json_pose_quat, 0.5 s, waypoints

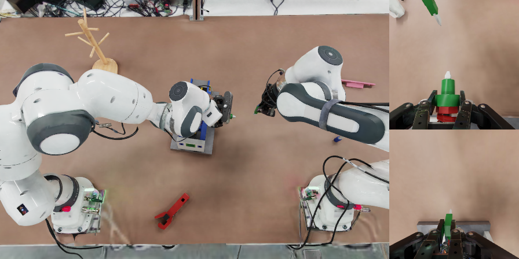R 301 -234 216, 4 25 -97, -99 14 0, 12. L 317 -111 102, 12 -54 -83, -96 15 -24, 40. Camera -86 22 1039, 34 0 -94, -1 -100 0
{"right": {"position": [0.301, -0.234, 0.216], "rotation": [0.099, -0.651, 0.748, 0.084], "gripper": 0.012}, "left": {"position": [0.317, -0.111, 0.102], "rotation": [0.129, 0.596, -0.748, 0.261], "gripper": 0.040}}

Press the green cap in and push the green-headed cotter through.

{"right": {"rotation": [0.098, -0.650, 0.749, 0.087], "gripper": 0.000}, "left": {"position": [0.326, -0.075, 0.096], "rotation": [0.122, 0.602, -0.749, 0.248], "gripper": 0.000}}
